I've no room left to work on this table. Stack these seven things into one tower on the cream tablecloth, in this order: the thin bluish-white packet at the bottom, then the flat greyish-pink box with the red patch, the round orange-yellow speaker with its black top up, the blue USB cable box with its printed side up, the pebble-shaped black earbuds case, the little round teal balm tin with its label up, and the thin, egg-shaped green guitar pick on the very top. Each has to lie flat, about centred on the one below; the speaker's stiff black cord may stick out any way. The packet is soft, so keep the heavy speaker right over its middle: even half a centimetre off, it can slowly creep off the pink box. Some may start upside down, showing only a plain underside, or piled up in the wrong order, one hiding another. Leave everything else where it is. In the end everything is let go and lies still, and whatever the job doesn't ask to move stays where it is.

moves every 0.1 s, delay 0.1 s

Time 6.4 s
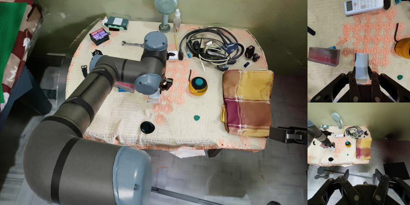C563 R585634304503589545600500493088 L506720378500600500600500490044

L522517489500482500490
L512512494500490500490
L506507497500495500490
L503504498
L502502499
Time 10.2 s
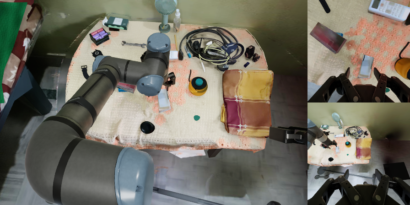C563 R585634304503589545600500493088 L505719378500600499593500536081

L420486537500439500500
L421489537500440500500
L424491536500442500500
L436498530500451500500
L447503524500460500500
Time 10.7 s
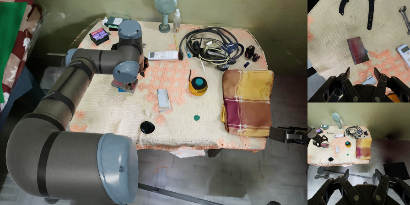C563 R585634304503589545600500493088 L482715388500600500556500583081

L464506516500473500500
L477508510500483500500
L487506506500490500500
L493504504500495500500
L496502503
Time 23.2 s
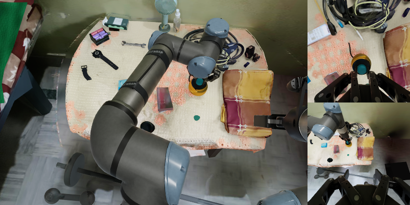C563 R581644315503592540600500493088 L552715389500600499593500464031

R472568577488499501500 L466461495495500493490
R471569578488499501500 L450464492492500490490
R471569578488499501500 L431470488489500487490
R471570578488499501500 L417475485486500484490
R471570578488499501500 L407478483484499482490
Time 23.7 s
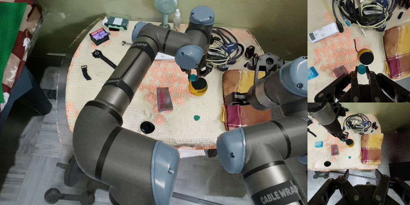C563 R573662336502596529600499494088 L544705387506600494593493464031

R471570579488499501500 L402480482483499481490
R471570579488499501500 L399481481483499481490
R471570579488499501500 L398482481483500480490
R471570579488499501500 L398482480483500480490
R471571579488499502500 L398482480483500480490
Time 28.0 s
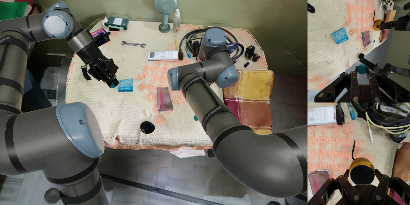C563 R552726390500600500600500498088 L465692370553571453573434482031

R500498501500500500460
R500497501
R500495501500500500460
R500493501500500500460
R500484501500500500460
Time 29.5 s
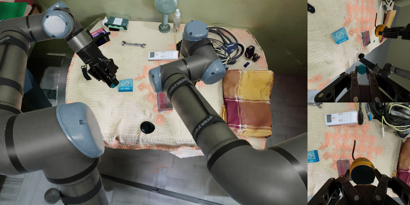C563 R531712382500600500600500498085 L465692370553571453573434482031

R439501478
R458505486
R474507491
R485506495
R493504498
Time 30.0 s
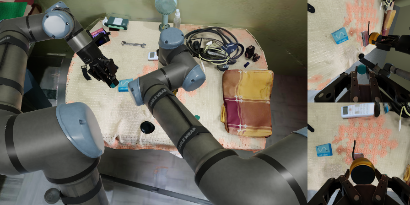C563 R514712376500600500600500498085 L465692370553571453573434482031

R496503499
R498502500
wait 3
R500503500
R500506500
R499510500
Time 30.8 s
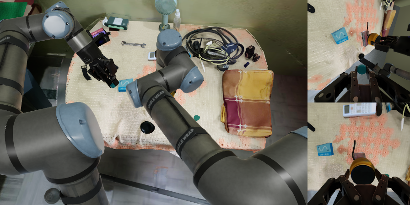C563 R513713375500600500600500498085 L465692370553571453573434482031

R499515499
R499517499
R499519498
R499517499
R499514499
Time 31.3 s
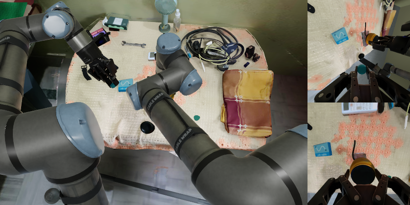C563 R513717375500600500600500498085 L465692370553571453573434482031

R500510500
R500508500
R500505500
R500503500
R500502499
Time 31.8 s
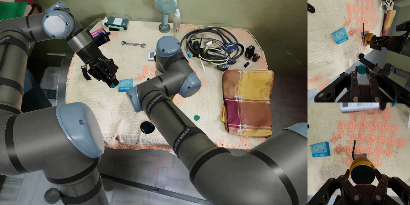C563 R512720375500600500600500498085 L465692370553571453573434482031

hold
hold
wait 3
R500500500500499500514
hold
hold
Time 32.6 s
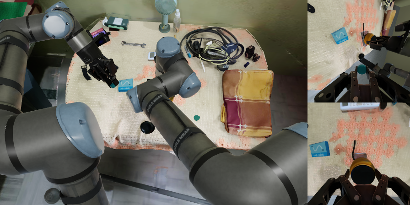C563 R512720375500600500600500498085 L465692370553571453573434482031

hold
R500496500
R500492500
R500481500
R500469501
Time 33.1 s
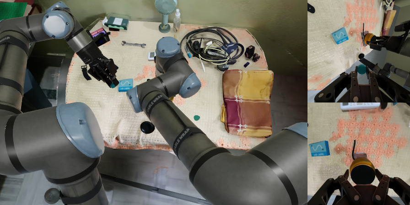C563 R513720374500600499600500499088 L465692370553571453573434482031

R499457500503499502500
R498448499505499503500
R495444495513496509500 L502497499499500498490
R491442491520493514500 L505495498497499496490
R487444485530488521500 L511487495493498491490
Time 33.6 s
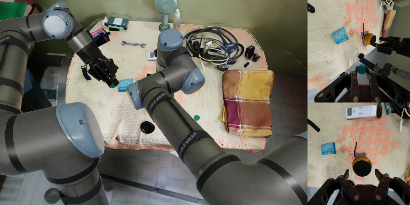C563 R512708374497600504600503500088 L465691370553570453572433483031

R484445481538485527500 L516481493490498486490
R482445477544483531500 L523473490485497481490
R481445475548482533500 L528466489482496477490
R482443472550481534500 L531461487479496474490
R482442470550481535500 L533458487478495472490
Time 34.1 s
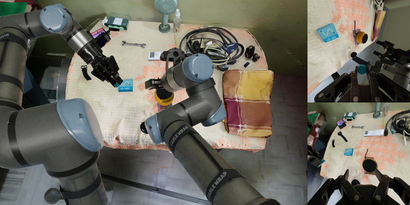C563 R507694370470590533595525518088 L470686368562558448564423490031

R482441469551480535500 L534457487477495471490
R482440467552480536500 L534456487477495471490
R482442468551480535500 L532459488478495473490
R481444468551480535500 L530461489480496475490
R480451473545482531500 L524469491484497480490
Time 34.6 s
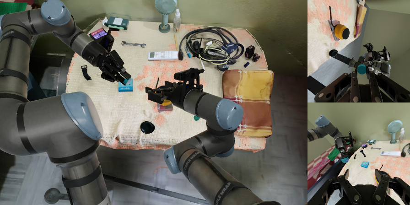C563 R501678363435549558576540551088 L480673364578524442538408512031

R479459478539485526500 L519476494487497484490
R481471486528489519500 L512485496492498490490
R484482493518493512500 L508491498495499494490
R489490498510496507500 L504496499497499497490
R493495500505498504500 L502499500
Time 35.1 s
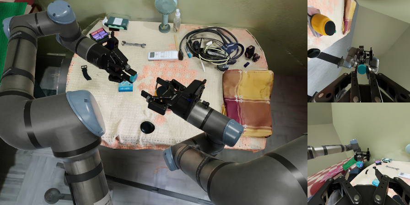C563 R496666357418505558555534576088 L486665362582502442520405526031

R496497501502499502500
R498499501
hold
hold
hold
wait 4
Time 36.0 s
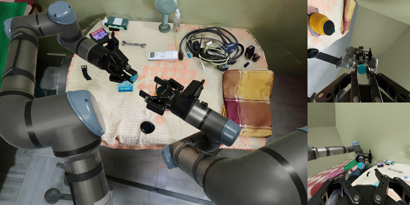C563 R494665357417500556553533578088 L487665362582500443519406527031

R497499502500500500464
R494500504500500500464
R487500510500500500464
R481500515
R477500518500500500479
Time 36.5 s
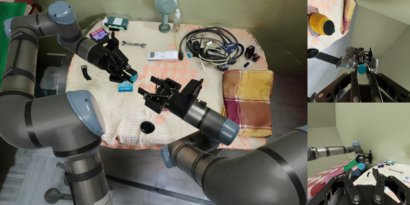C563 R492664358417500556553533578066 L487665362582500443519406527031

R475500519500500500493
R480500516
R484501512
R490501508
R494501505
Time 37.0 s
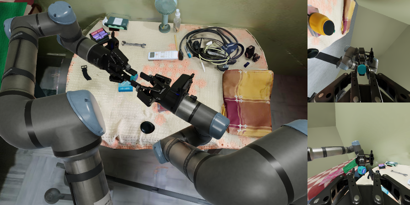C563 R486664362417499556553533578052 L487665362582500443519406527031

R497501503
R499501502
hold
hold
hold
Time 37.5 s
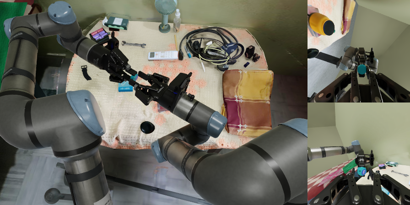C563 R484665364417499556553533578052 L487665362582500443519406527031

R501499499500500500460
R501499499500500500460
R501499499500500500460
hold
R501499499500500500463
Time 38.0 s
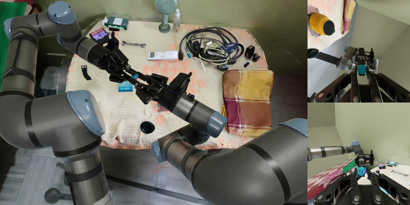C563 R484665364417500556553533578035 L487665362582500443519406527031

R501499499500500500469
R501499500500500500469
R501499500501500500469
L500499500500500500540
L500499500500500500540
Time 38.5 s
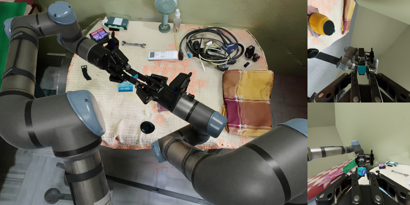C563 R484665363417500556553533578032 L487665362582500443519406527031

L500499500500500500540
L500499500500500500540
R501500499 L497500502500500500540
R502500498 L495500504500500500537
R506501496 L489501508500500500521
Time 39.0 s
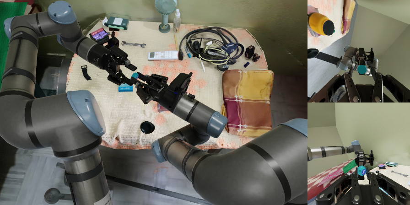C563 R485664363417499556553533578032 L487665362582500443519406527068

R510501493 L484503513500500501514
R520503492497501497490 L480512519504499507514
R529504492495502496490 L477521524507498513507
R543509494490503491490 L479537529513495525500
R556514496485504488490 L481551533518493535500
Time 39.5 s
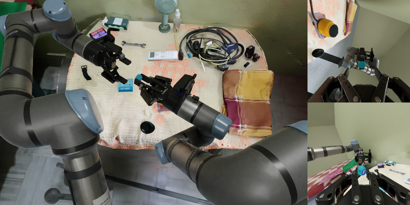C563 R488665362417501556553533578032 L483666365582504443522406525086

R567519498481506484490 L484562536523491545500
R576522499478507482490 L485570539527490551500
R581524499477507481490 L486574541529489555500
R584525499476507480490 L487576542531489557500
R585525499475507479490 L487577543532488558500
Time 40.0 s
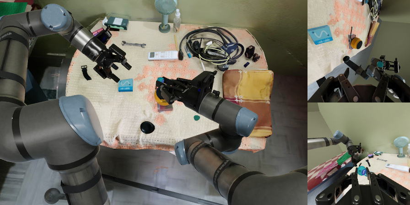C563 R509671363424526559564537567032 L477686375572554455563423508086

R586526499475508479490 L487577544533488559500
R586526499475508479490 L487576543532488558500
R587525499475508479490 L487574542531488555500
R581523499476507480490 L489566535526490546500
R576520499478507482490 L492558528522492537500
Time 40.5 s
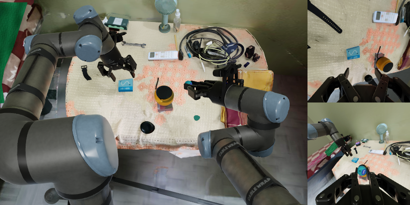C563 R535679364438557554578536552032 L473710387527595484596472500086

R561516499482505485490 L495545519515494525500
R548512499486504489490 L497536511509496516500
R532507499491503493490 L499524506505498509500
R519503499495502496490 L500515502502499505500
R510501500498501498490 L500510500
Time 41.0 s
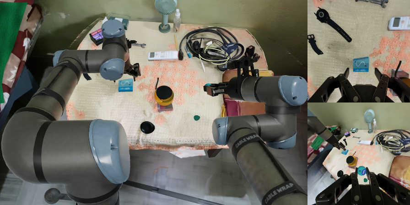C563 R552684364451574545585532542032 L471722393501600499600499503086

R505499500 L500506499
R502499500 L500505499
L500504499
L501504499
L501504499
L501503499
L501503499
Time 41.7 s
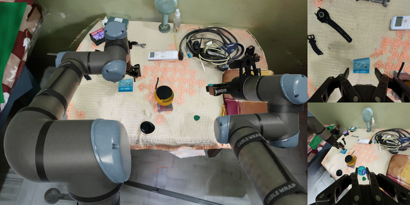C563 R554685364452575545586531541032 L471723394500600500600500504086

L500502499
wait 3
L500504500
L500506500
L500513500
L500519500
L500523500
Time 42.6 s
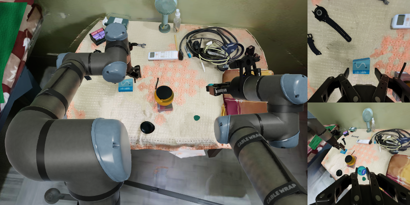C563 R554684364452575545586531541032 L471725393500600500600500504086

L500524500
L500520500
L500515500
L500510500
L500506500
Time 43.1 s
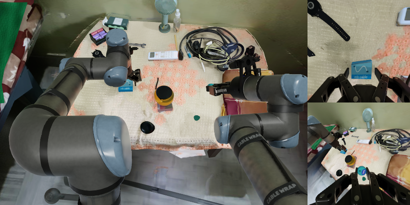C563 R554684364452575545586531541031 L471731393500600500600500504086

L500503500
hold
hold
hold
hold
L500499500500501500460
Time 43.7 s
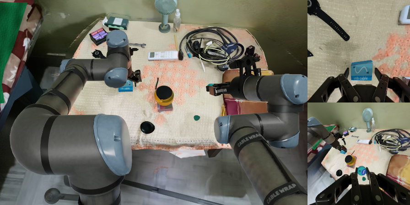C563 R554684364452575545586531541031 L471733393500600500600500504086

L500499500500501500460
L500498500500500500460
L500498500
L500494500500500500460
L501490500500500500460
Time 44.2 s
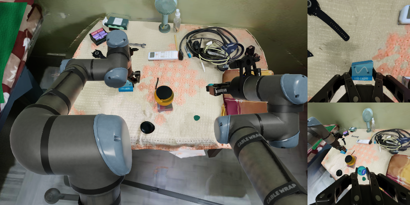C563 R554684364452575545586531541031 L471733393500600500600500503065

L501477500500500500460
L501464501501500500460
L510452497501503500490
L520444492501505500490
L539444482500510500490
